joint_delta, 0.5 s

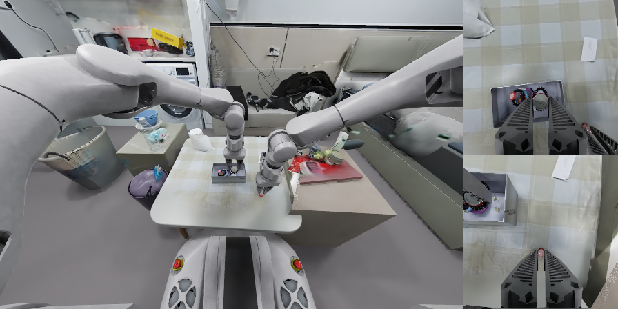R joints 65 -36 -142 -120 162 -9 -46, 418 -129 29, 14 0 -99, 6 -100 0, 17. L joints -51 14 122 -76 -171 33 54, 539 9 70, 13 -1 -99, -10 -99 0, 40. Base. Camera 45 24 603, 75 0 -66, 0 -100 0

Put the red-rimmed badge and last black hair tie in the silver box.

R498500501501501498500483 L523490507517516494483513 B500500500
